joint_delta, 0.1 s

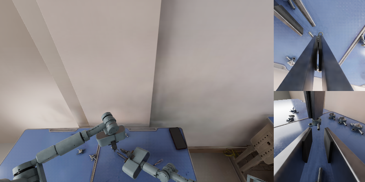R joints 128 -84 -162 -59 62 1 -27, 435 110 36, 54 76 -38, 82 -58 0, 23. L joints -120 -88 149 -85 -22 96 100, 457 150 65, 0 1 -100, -36 93 1, 2. Base. Camera 72 1 872, 75 1 -66, 0 -100 -1

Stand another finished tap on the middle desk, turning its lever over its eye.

R500500500500500500500499 L514486490497524514506498 B500500500
